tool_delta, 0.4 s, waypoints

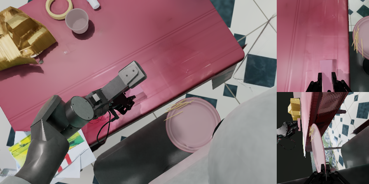R 225 1034 84, -94 28 19, 28 96 -4, 2. L -27 973 184, 47 82 32, 57 0 -82, 21. Camera 1017, 0 98 19, 100 0 0

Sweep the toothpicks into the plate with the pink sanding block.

R500474490505506496498 L494493510500500500489
